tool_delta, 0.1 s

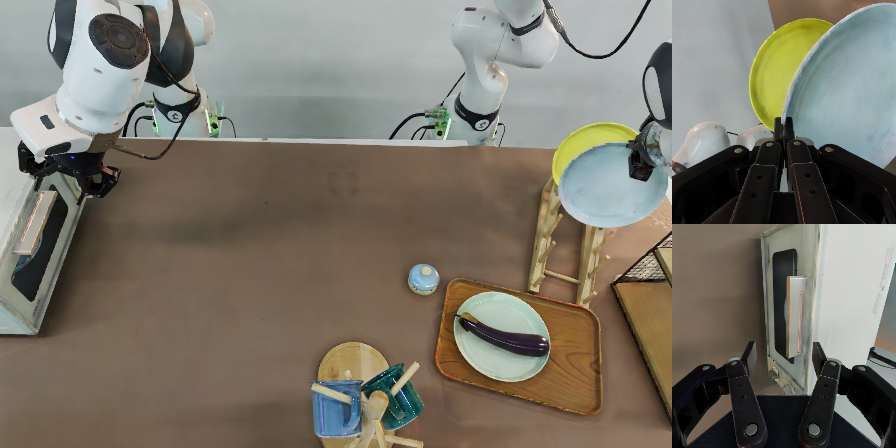R -421 636 509, -53 85 -1, -85 -53 -2, 60. L 574 589 625, 26 70 67, -23 71 -66, 3. Camera 890, 4 81 59, 100 -6 0

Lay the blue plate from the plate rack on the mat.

R500500500500500500499 L502488492504500502497
